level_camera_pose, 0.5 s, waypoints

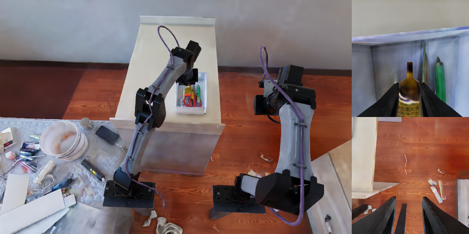R 325 609 425, 3 88 48, 100 -1 -5, 32. L 61 725 653, 14 94 30, 99 -13 -7, 25. Camera 1071, 0 85 53, 100 0 0
R581652356503588548600499495032 L515681413514594530599487493025

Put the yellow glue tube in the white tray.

R581652356504588548600498495032 L513686413510596527599491493041
